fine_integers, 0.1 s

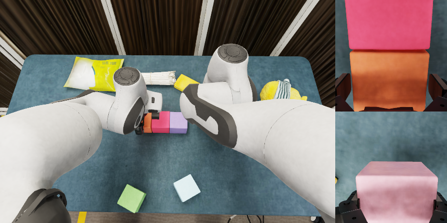R 549 -167 127, 1 2 -100, -99 -14 -1, 61. L 529 85 54, -1 0 -100, -100 3 1, 85. Camera 225 -29 858, 39 1 -92, 0 -100 -1
54856,-16650,12746,-23561,20434,117,6092,52851,8461,5373,21875,-22438,-67,8500

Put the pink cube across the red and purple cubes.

53724,-14210,14273,-23204,21237,27,4027,52964,8621,9005,21932,-22493,76,8500
